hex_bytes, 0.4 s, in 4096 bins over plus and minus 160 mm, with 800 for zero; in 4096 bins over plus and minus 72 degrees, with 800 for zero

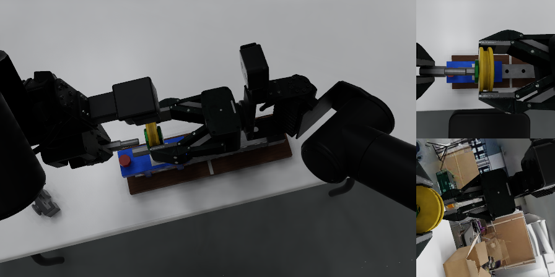R -77 644 192, -98 -1 -22, -21 27 94, 56. L -156 645 173, 18 98 4, 21 0 -98, 14. Camera 825, 0 96 28, 100 0 0

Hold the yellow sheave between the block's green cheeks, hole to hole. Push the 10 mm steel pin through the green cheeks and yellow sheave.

788823805800800800DCE800800800800800800FFF
